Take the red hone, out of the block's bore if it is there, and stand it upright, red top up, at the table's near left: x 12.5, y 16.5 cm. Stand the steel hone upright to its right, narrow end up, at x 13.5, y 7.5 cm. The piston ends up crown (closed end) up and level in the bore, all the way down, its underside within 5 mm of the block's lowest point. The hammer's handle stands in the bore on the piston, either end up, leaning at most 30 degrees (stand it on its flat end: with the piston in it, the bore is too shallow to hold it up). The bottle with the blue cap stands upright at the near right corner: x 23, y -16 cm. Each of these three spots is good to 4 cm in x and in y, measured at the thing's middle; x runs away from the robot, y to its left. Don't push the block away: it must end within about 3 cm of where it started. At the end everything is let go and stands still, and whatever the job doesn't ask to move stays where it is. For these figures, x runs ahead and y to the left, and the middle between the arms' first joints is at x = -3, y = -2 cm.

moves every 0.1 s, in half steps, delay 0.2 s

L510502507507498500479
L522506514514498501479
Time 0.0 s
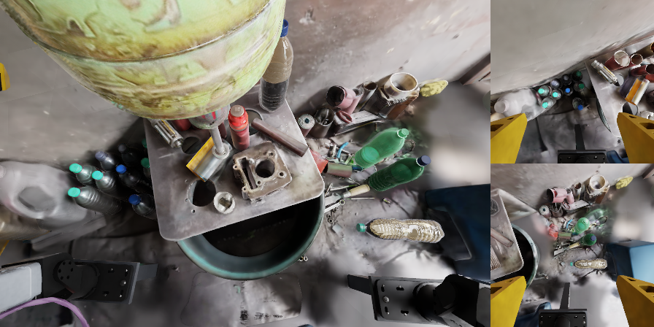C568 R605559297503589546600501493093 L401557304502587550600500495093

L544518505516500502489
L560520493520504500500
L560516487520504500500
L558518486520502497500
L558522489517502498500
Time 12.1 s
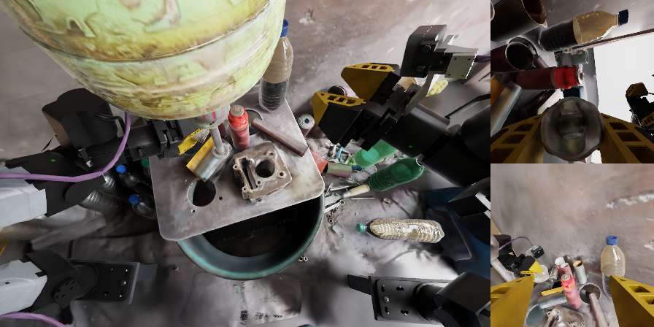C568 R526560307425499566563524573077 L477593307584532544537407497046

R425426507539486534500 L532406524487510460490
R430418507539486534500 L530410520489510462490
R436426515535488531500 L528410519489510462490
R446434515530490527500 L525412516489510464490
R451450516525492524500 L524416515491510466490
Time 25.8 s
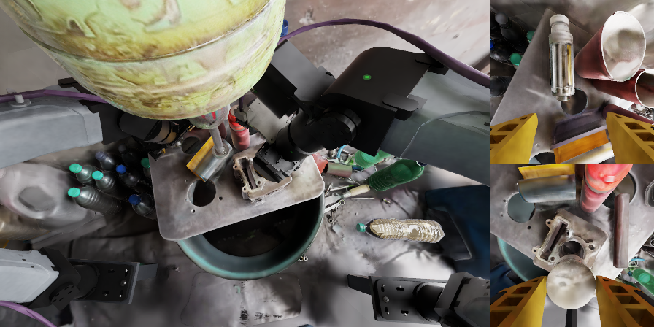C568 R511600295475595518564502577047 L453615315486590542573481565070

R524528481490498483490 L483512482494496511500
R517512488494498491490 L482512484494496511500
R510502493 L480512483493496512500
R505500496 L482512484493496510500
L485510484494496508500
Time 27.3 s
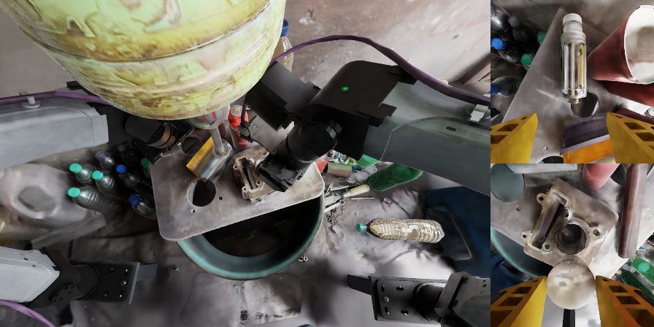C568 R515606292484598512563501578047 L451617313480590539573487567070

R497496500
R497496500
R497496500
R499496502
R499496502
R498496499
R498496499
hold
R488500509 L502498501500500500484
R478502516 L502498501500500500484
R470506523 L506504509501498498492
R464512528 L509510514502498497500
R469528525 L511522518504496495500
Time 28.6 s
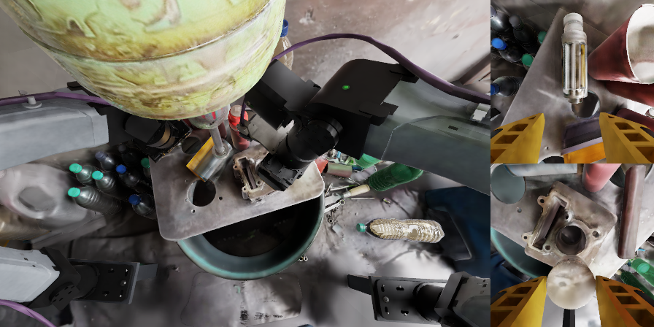C568 R513604294482597514563501578047 L450617313480590539573487567055

R473536520495500494490 L512534521
R476534515495500494490 L506542522
R478530516 L500544517500496500500
R482532511 L498538516
R486536509 L497532518
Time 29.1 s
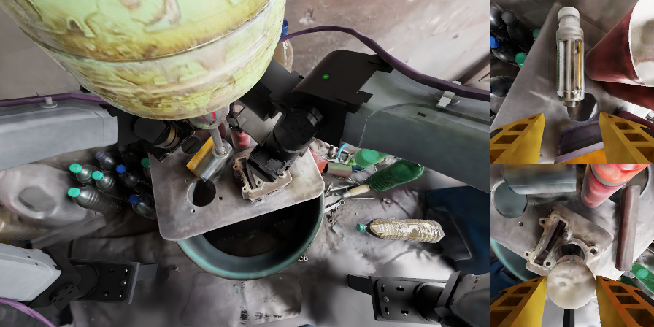C568 R509606297482597514563501578047 L452622314481590539572486568055

R487536508 L494530518
R487536508 L491530518
R484536508 L488532519
R483534510 L488534519
R482534511500500500490 L490534517
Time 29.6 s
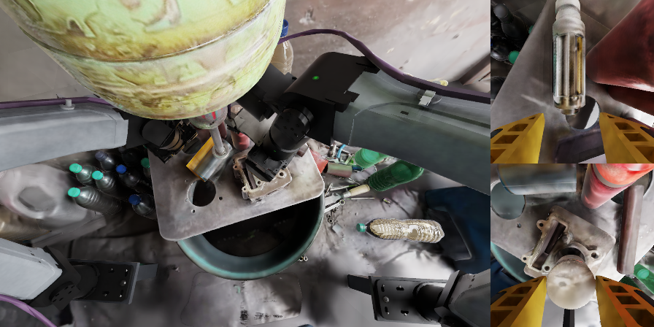C568 R509608298484598513563501578047 L452626316481590540571485569055

R480532513 L491532516
R480530513505500506490 L490530513496502502500
R484532508506500509490 L490528510
R489534504509500512490 L491524508
R491522506512502517490 L492520507
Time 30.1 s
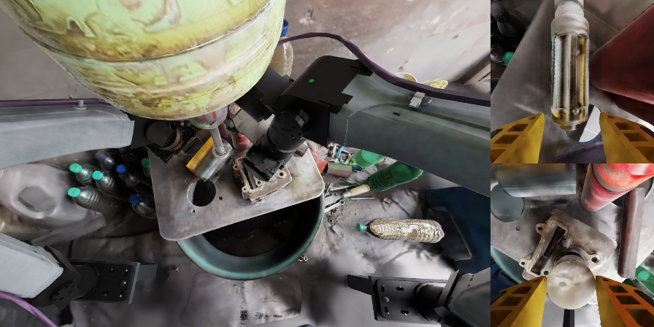C568 R508611298482598513563501578047 L451630318480590540571486569055

R496522505514502515490 L494516505
R498524503514502515490 L494516505
R499528502510502513490 L495516504
R500532503509502512490 L495516504
R500526503506502509490 L496514502
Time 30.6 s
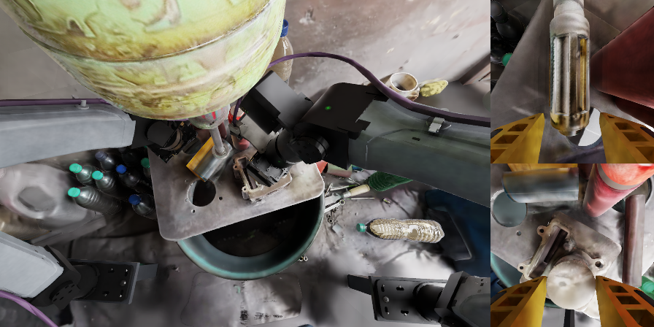C568 R508612297472594521563501578047 L450630318480590540571486569055

R499516502506502509490 L499508502
R497508500504500505490
R497506500
R497504500
R497504500
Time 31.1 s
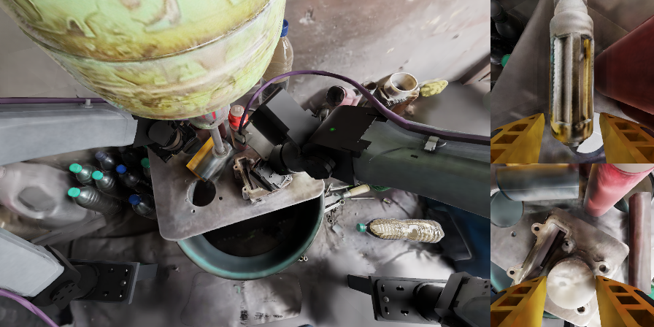C568 R508616297469592524563501578047 L450632319480590539572487568055

R499504502
R499504502
R498502503
R497502500
hold
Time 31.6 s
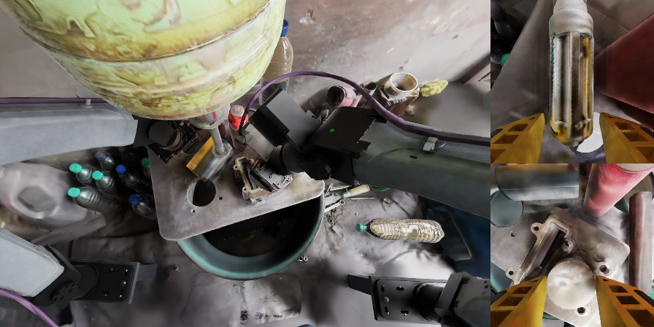C568 R508616297469592524563501578047 L450632319480590538572487568055

hold
hold
hold
R499498502500502503514 L500498500500498500460
R499498502500502503509 L500498500500498500460
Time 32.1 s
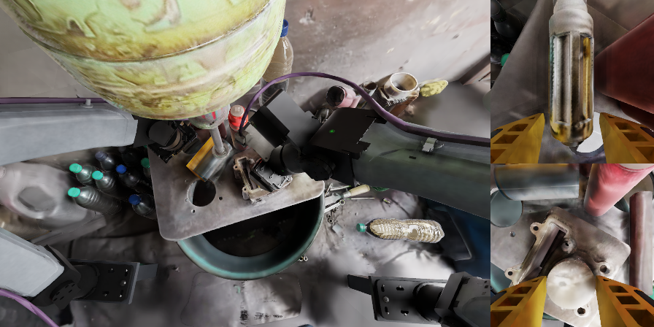C568 R508616297469592524563501578047 L450632319480590538572487568055

R499498502502500501508 L500498500500498500460
R496496502 L500498500500498500460
R498498503 L500498500500498500460
R498498503
hold
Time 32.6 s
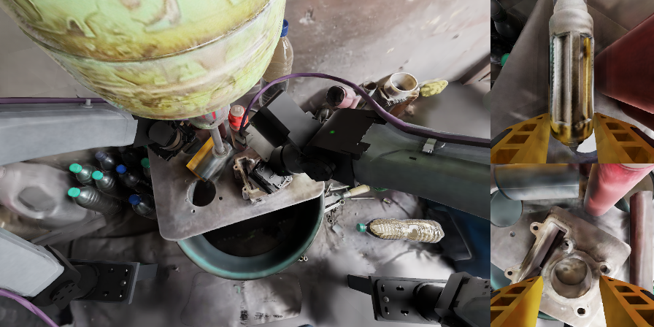C568 R508617297468592524563501578056 L450632319480590538572487568041

R506486492497500498500 L496486495499500502490
R515476486494500495500 L494476488
R526460499495496496500 L495460476499508502490
R535448513495490496500 L495446466500516500490
R549464534495492494500 L493440450501522498490
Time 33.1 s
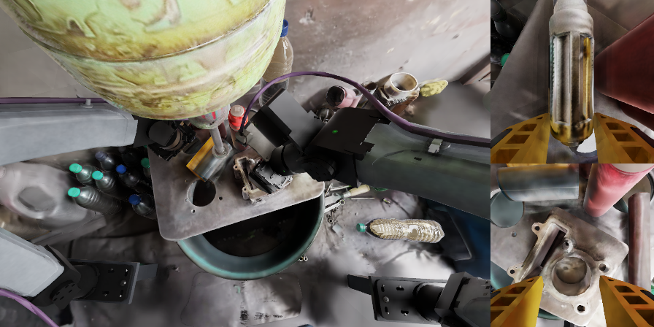C568 R509614297468592524562501578056 L450632318480590538572487568041

R564486548493494490500 L493436442504526498490
R567508540491494488500 L496434455511526498490
R568514536488492489500 L502436454516528499490
R567514537488492489500 L505438454518530499490
R561514535488492489500 L505440456520528497490
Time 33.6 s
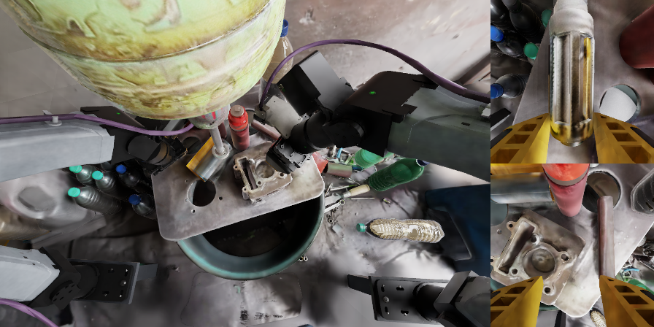C568 R520609307470592525563500578056 L446630304485594532580493559041

R552520544492496491500 L506444452520524497490
R546532549492498494500 L507450448521520496490
R536538542491500496500 L507454453521516496490
R526548519488498493500 L511458451520512497490
R512552497485496494500 L517462450521508496490
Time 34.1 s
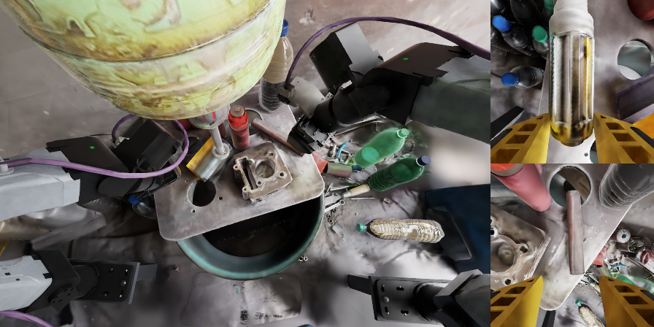C568 R531609317472592526565498576056 L445627289491594534589493544041

R504550488485494494500 L518464459522504494490
R504546488486496495500 L522464457523504492490
R503544490486496495500 L527464463526502489490
R503542490486496495500 L527466473527502490490
R502540491486496495500 L526476485526500489490
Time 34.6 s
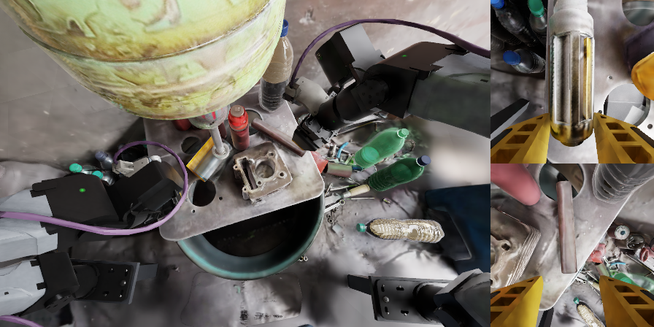C568 R533611318473593525564498577056 L449627274496594534594491534041

R502540491488496496500 L521484498526498489490
R502538491488498496500 L517484508524498491490
R503532492490498497500 L520486517526496489490
R503518492492498497500 L522488524527496487490
R504508495 L523488527526496489490
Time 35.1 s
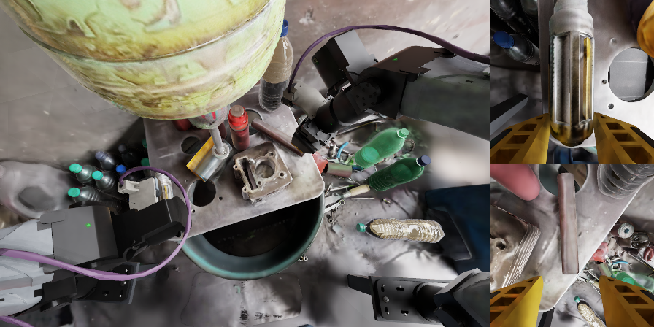C568 R532615317474594521563500577056 L451630266499594534595490530041

R505504496 L515490524520496493490
R505502496 L510492517516496495490
R505502496 L505496514514498498490
R504502495 L501500508513498500490
L496502505510500503490
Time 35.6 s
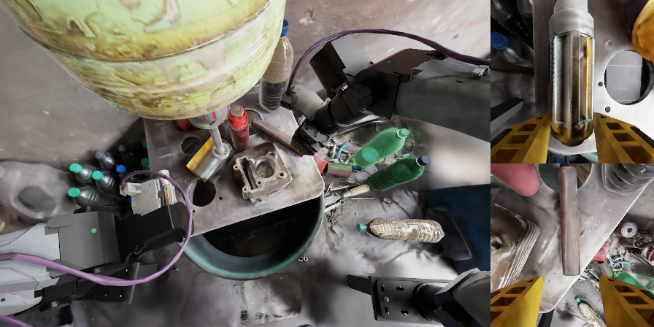C568 R532616317474594520563501578056 L452631268500592539595487530041

L498500503507500500490
L498498503506498499490
L498498503506498499490
L499498502506498499490
L498498503506498499490
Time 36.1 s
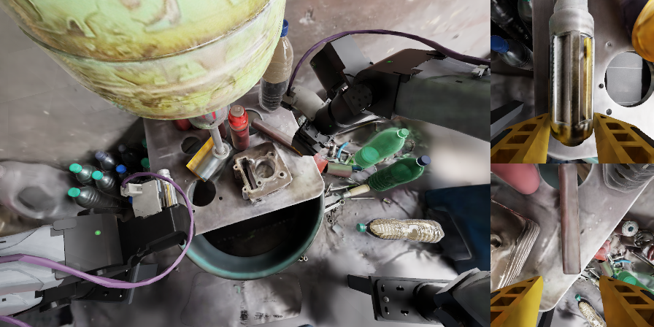C568 R533616316474595519563501578056 L452632268499591541595488529041

L498498503
L499496502
L499496502
L499496502
L500496503
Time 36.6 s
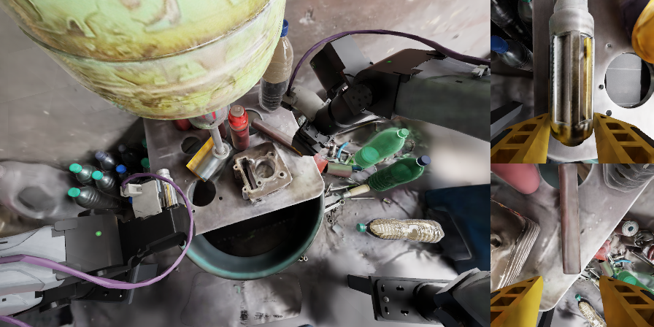C568 R533616316474595519563501578056 L452632268499591542594487530041

L500496503
L500496503
L500496503
L500496503
L500496503
L500496503
L500496503
L500496503
L500496503
L500496503
L500496503
L500496503
L500496503
R490508517506498505500 L500496503503500500528
R479518532514496508500 L502496501501500498528
R479544529512496507500 L502496501501500498525
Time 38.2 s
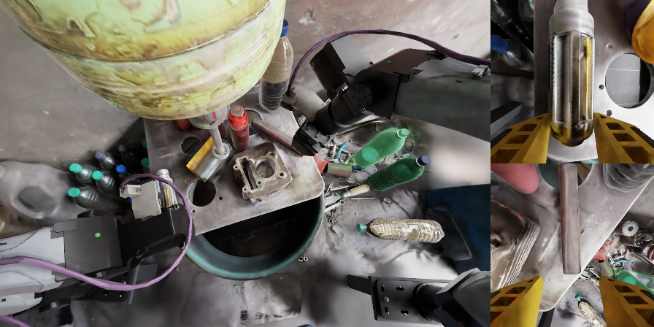C568 R533616316475595519563501578056 L452632268499590543594486530042

R480564523508496506500 L502506494
R486572512505496504500 L501512488483506502500
R486566509503496502500 L501514486473510503500
R488550503503496502500 L500510490461512499500
R491542498502496501500 L499506494452510497500
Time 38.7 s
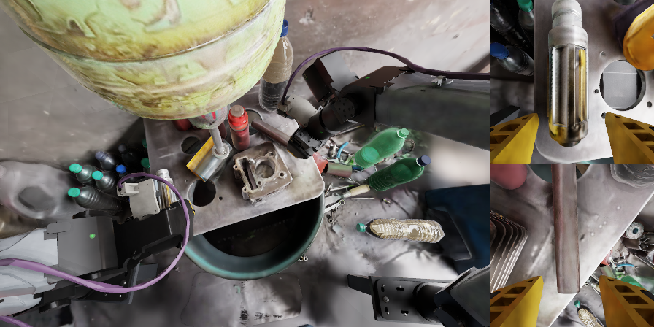C568 R532628318475595519562501578056 L452631270500589545595486529067

R494528498 L503498500448510493500
R496520499 L505498496443512493500
R494510501 L504502495440514493500
R494508501 L502504491437516491500
R494508501 L503506490437514491500
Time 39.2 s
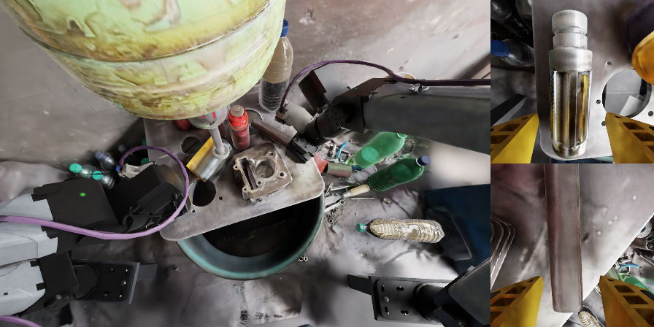C568 R532632319475595518562502578056 L450629275502597523594491532067

R496508499 L503504490437514488500
R496506499 L504506488437512488500
R496504499 L504506488438510486500
R494500501 L504504481450508487500
R494498501 L506502479457506488500
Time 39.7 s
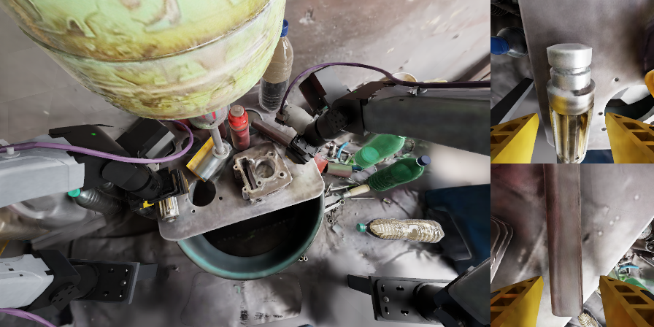C568 R532633319475595519562501578056 L448629281504600493595499531067

L507500478463504490500
L506502485464500491500
L505502486467498491500
L504502488469496492500
L506502489470496490500
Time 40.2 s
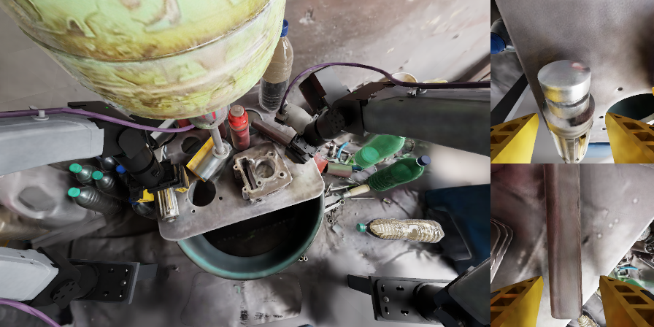C568 R531633319474595519562501579056 L447630283505598479596501528067

L508500486474496491500
L508500479476496492500
L508498476479496492500
L510498477480496493500
L508498479480494493500
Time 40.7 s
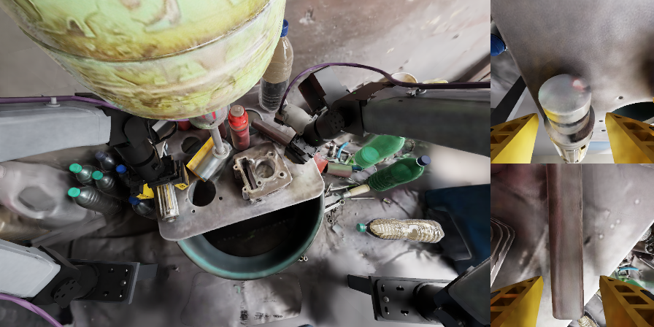C568 R531633319474595519561501579056 L447631284506596474596502527067

L508498479480494493500
L509498482485494494500
L506498485489496494500
L506498492494498495500
L502498497
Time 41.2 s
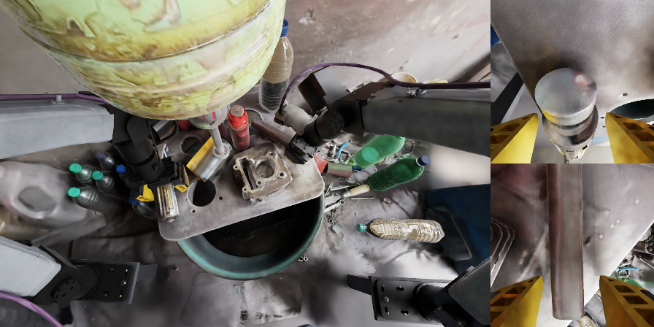C568 R531633319474595519561501579056 L447631282508594468596501529067

hold
hold
hold
hold
R500500500500500500460 L499500502502500501460
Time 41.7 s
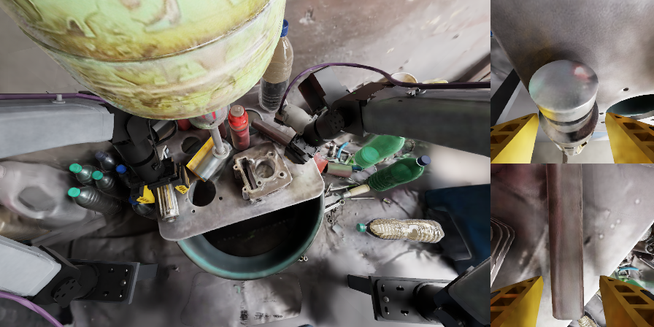C568 R531633319474595519561501579056 L448630281510593466596501530067

R500500500500500500460 L499500502502500501460
R500500500500500500464 L499502502502500501460
R503500500500500500470 L500500503502500501460
R503500500500500500470 L500500503502500501460
R503500500500500500470 L502500501502500501460
